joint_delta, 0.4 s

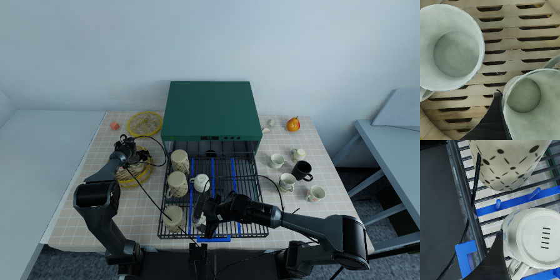R joints 70 80 -57 5 40 -9, 116 30 169, 12 49 -86, 97 -24 0, 68. L joints 6 102 -69 11 41 -31, 399 374 88, 30 17 -94, 49 -87 0, 64. Camera -97 12 897, 62 0 -78, 2 -100 2

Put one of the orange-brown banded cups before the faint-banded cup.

R378415492661592549500 L496434399461653526489
